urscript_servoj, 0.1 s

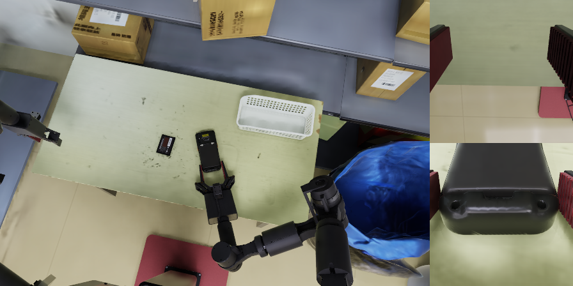R joints -38 79 -6 -105 -24 91 108, 437 -66 17, 85 36 -39, 39 -92 0, 72. L joints 54 60 -90 -114 -59 132 -56, 380 471 142, 3 1 -100, 1 -100 -1, 62. Camera 149 -137 1238, 29 6 -95, 21 -98 0
servoj([-0.6663, 1.3751, -0.1007, -1.8280, -0.4194, 1.5833, 1.8931]) # right
rq_move(41) # right
servoj([0.9389, 1.0553, -1.5626, -1.9892, -1.0215, 2.3019, -0.9784]) # left
rq_move(70) # left

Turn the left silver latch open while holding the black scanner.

servoj([-0.6748, 1.4464, -0.0760, -1.7872, -0.4026, 1.6479, 1.8820]) # right
rq_move(72) # right
servoj([0.9468, 1.0283, -1.5474, -1.9892, -1.0453, 2.2737, -0.9896]) # left
rq_move(69) # left
